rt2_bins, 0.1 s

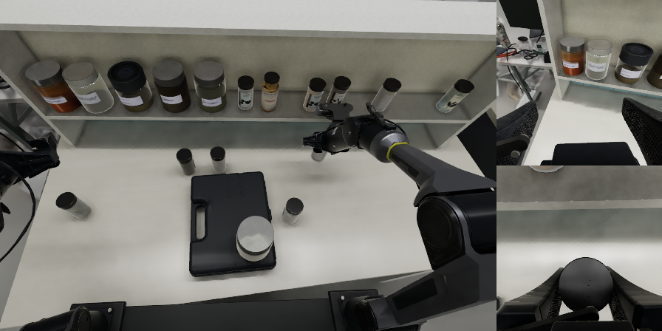R 424 -277 117, 46 0 -89, 0 -100 -1, 42. L 297 374 309, 88 22 -42, 24 -97 0, 99. Camera 14 -21 694, 51 -5 -86, -5 -100 3

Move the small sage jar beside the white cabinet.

0 127 118 126 127 127 127 255 128 128 128 128 128 128 1
